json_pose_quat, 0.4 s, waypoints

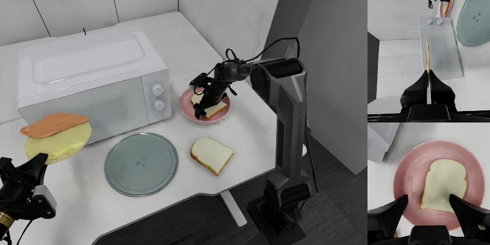R 439 -320 39, 26 10 -96, 40 -92 1, 99. L 276 208 249, 84 -53 -14, -11 8 -99, 3. Camera -112 21 727, 58 -26 -77, -40 -92 0
{"right": {"position": [0.439, -0.320, 0.039], "rotation": [0.022, -0.969, -0.204, -0.139], "gripper": 0.099}, "left": {"position": [0.276, 0.208, 0.249], "rotation": [0.319, -0.361, 0.662, -0.574], "gripper": 0.003}}

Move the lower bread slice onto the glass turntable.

{"right": {"position": [0.480, -0.361, 0.043], "rotation": [0.101, -0.978, -0.129, -0.131], "gripper": 0.100}, "left": {"rotation": [0.320, -0.362, 0.662, -0.574], "gripper": 0.000}}
